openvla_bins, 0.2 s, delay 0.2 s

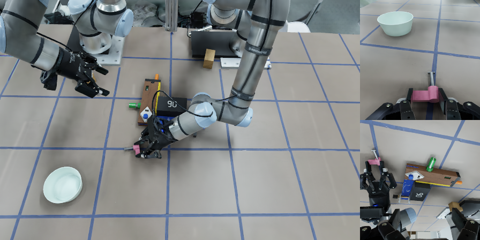R -241 -122 738, 62 27 74, -20 -85 48, 87. L -157 112 840, -80 44 42, -21 -85 49, 45. Camera 803, 5 -51 -86

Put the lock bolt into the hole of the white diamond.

128 128 128 128 128 128 254 130 112 101 128 128 128 15
